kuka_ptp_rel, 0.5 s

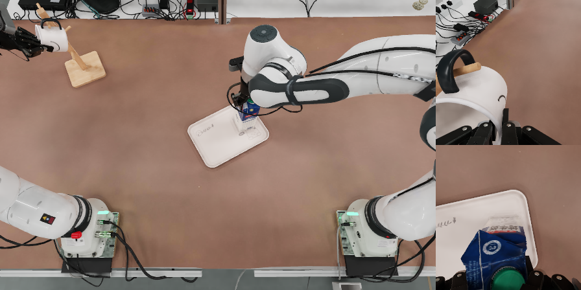R joints 24 17 24 -115 -7 130 33, 406 -85 169, -1 -1 -100, 33 -94 1, 60. L joints -22 7 49 -120 -53 119 115, 583 653 287, 37 -53 -77, -85 -53 -4, 10. Camera -92 20 1047, 35 1 -94, 0 -100 -1

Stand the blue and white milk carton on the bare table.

R: PTP_REL {A1 -0.24, A2 -2.98, A3 0.31, A4 2.41, A5 2.08, A6 -5.28, A7 -1.34}
R: GRIP(20.0)
L: PTP_REL {A1 0.09, A2 -0.06, A3 -0.11, A4 0.03, A5 0.07, A6 -0.01, A7 -0.09}
L: GRIP(0.0)
